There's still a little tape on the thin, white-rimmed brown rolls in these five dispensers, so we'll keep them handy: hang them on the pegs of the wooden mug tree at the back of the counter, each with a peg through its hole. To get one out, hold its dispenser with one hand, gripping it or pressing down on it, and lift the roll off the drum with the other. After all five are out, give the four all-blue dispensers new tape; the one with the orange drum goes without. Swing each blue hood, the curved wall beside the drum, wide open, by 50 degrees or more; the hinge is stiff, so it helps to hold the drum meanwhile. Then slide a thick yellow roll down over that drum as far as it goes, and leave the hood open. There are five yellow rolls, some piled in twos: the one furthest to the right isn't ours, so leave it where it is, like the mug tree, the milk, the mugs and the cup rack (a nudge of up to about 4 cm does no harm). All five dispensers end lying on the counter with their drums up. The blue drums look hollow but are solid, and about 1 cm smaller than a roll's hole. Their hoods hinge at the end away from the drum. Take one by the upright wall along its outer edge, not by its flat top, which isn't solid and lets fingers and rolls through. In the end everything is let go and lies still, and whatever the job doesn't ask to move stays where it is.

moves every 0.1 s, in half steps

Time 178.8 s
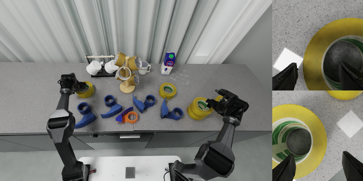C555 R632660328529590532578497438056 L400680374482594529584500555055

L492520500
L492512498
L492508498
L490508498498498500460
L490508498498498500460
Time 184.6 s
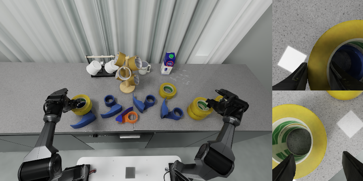C555 R632660328529590532578497438056 L406667334482593533586499550028

L500494504
hold
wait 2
L500506500498500498490
L502512500496500498490
L500514498
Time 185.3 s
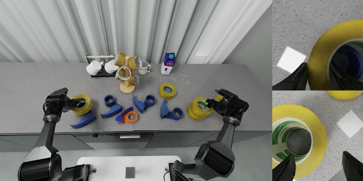C555 R632660328529590532578497438056 L407667334482593533587499550028

L500518498494498498490
L500524498492498498490
L500526498490498498490
L500528498492498498490
L500530498494498498490
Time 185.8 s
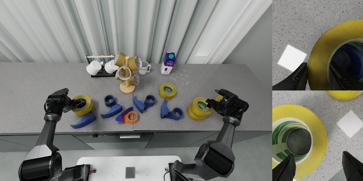C555 R632660328529590532578497438056 L407668334483593531587500550028

L500530498
L498528500
L498528502
L498530502
L498534502
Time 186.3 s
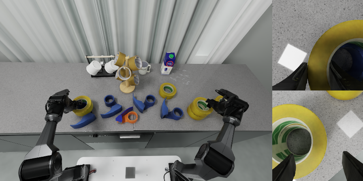C555 R632660328529590532578497438056 L407671334483594531587500550028

L498530502
L498530502
L498530502
L498534504
L498530502
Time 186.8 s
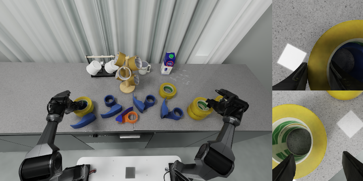C555 R632660328529590532578497438056 L407674334483594530587499550028

L498524502
L498518502
L498516502
L498516500
L498516500
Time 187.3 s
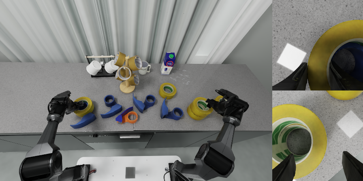C555 R632660328529590532578497438056 L407675334483594530587499550028

L498514500
L498508500
hold
hold
hold
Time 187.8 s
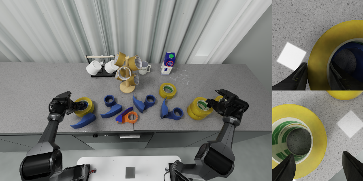C555 R632660328529590532578497438056 L407677334483594529586499551028

R482500509500490498500 L500508494494500500517
R465500520500482498500 L503514488492500498517
R443500533500474498500 L504512490492500498511
R430500539500468498500 L502510492494500498500
R447500528500476500500 L502510492494500498500
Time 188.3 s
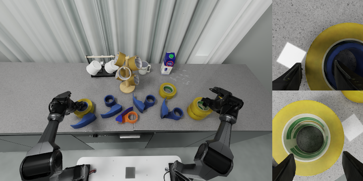C555 R625660333525590535586496448056 L407677335483594530586499551044

R451500524500478500500 L503492488494500498500
R453500522500480498500 L503476486494500498500
R453500522500480498500 L505468484492500498500
R461498518502484500500 L505476480492502498500
R467498516502486500500 L507490482492502498500
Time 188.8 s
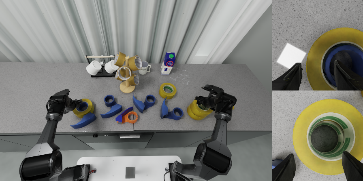C555 R618660337522590537591495459056 L407672335483594530586499551044

R473498513502488500500 L505502482492502498500
R473498513502488500500 L505506484492502498500
R473498513502490500500 L505506484492502498500
R475498513502490500500 L505506484492502498500
R476498511502492498500 L505506488492500498500
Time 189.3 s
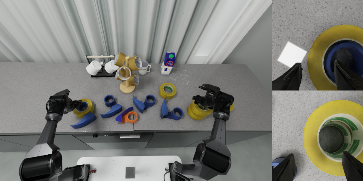C555 R614660339519590539593495465056 L407671334483594528586500551044

R482498509502494498500 L504500494496500500500
R488498507 L502496500500500500500
R494498504 L498496504
R494498504 L498496502
R496498504
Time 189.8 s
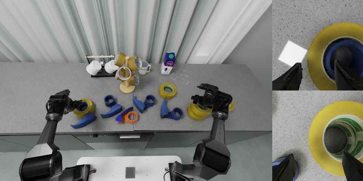C555 R612660340519590539594495466056 L408671333483595528586500551044

R498498502
hold
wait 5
R502514510496498502500
R505528518492498504500
R507540524488500505500
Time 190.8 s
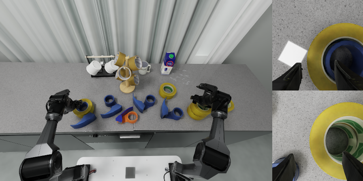C555 R612662342518591538594495467056 L408671333483595528586500551044

R507544526488500507500
R505532520490500504500
R505528514490500504500
R502526510492500504500
R500522504492500504500
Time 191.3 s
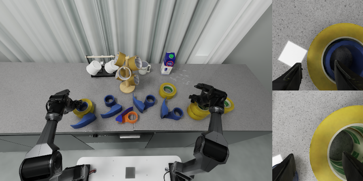C555 R613669345516593533595496468056 L408671333483595528586500551044

R502520504492502504500
R502518504492502504500
R500518504492500504500
R500518504492500504500
R500512502494500502500
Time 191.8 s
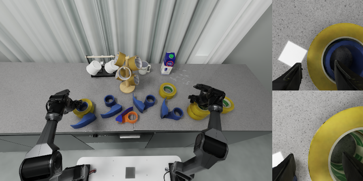C555 R614672346514594530595496468056 L408671333483595528586500551044

R498506500
R498502498
R498502496496502502460
R500504496496502502460
R500506498496502502471
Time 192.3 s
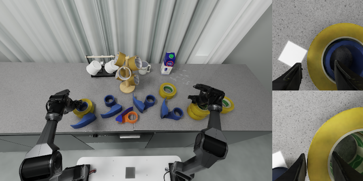C555 R614673347514594530595496469029 L408671333483595528586500551044

R500510498494500502484
R500508498496500502484
R500508496496500502484
R498508496
R500508496
R500508496
R500508496
R500508496
R498508496
R500508496
R500508496
R500506496
R500506496
R500506496
R500506496
R500506496
R500506496
R500506496
R500506496
R500504496
R500504496
R500504498
R500504498
R500504498
R500504498
R502468510514502495490
R505432522528502491490
R505412518533500486490
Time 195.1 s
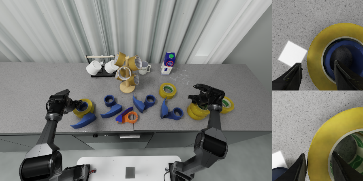C555 R614673347514594530595496469029 L408671333483595528586500551044

R507392516537502484490
R479390515539500484490
R455394514537498486490
R430410511534494488490
R418424510532492489490
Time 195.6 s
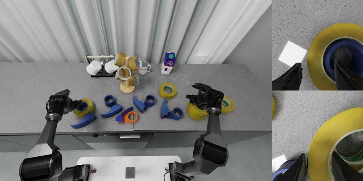C555 R606668344514593535595498467029 L408671333483595528586500551044

R434432511530494489490
R437434513530494489490
R433438513530494491490
R437440513530494491490
R433442513530494493490
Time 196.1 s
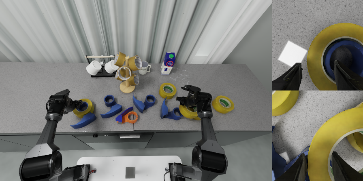C555 R590668341512593535595499470029 L408671333483595528586500551044

R426446511530492495490
R439446515530494495490
R441448515530492495490
R445450517528492495490
R455450518528494495490
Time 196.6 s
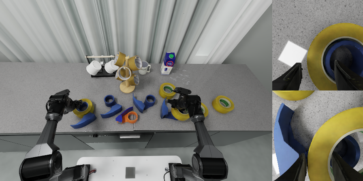C555 R576670338510593535596500473029 L408671333483595528586500551044

R473454525526496495490
R491458530524496495490
R499464532522496495490
R502470534520496493490
R501470530518496493490
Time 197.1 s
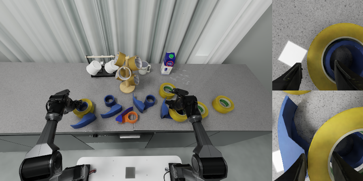C555 R574672337510594533596499472029 L408671333483595528586500551044

R501466528520496495490
R499464524518496495490
R499466520516496495490
R499468516514496495490
R499472512512496495490
R500478508510496496490
R500476508510496496490
R500476510510496496490
R500476510510496496490
R498476510510496496490
R500476510510496496490
R500476510510496496490
R500478508510496496490
R500478508510496496490
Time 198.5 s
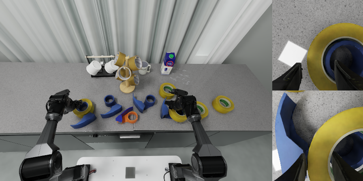C555 R574673337511594531596498473029 L408671333483595528586500551044

R500478510510498498490
R500480510508498498490
R500484510508498500490
R500488508506500500490
R500492506
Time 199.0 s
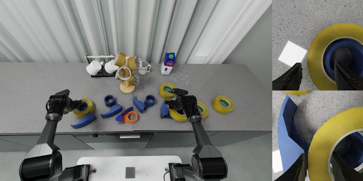C555 R574672337512594533596497474029 L408671333483595528586500551044

R500494506
R500496506
R498498504
hold
hold
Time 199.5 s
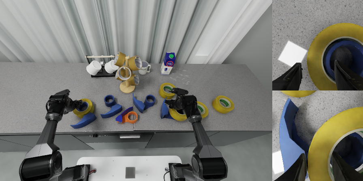C555 R574671338512593534596498473029 L408671333483595528586500551044

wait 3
R502506500498500500490
R502512500496500500490
R502516500
R502522500492500500490
R502526500490500500490
R504530500488500501490
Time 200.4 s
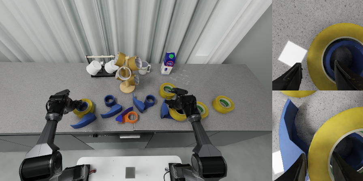C555 R574672338512593534596498473029 L408671333483595528586500551044

R504530498490500500490
R504528496492500500490
R502530496
R502532496
R502534496
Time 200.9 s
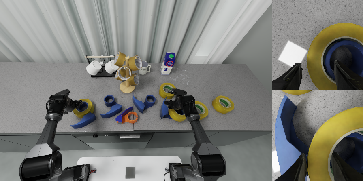C555 R574675338512594532596497473029 L408671333483595528586500551044

R502534496
R502534498
R502534500
R502532500
R502526498
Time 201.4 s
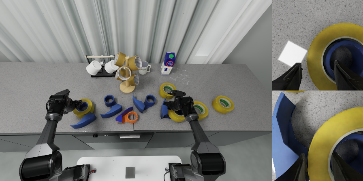C555 R574679339511594532596497474029 L408671333483595528586500551044

R502522496
R502518496
R502516494
R502516494
R502516494
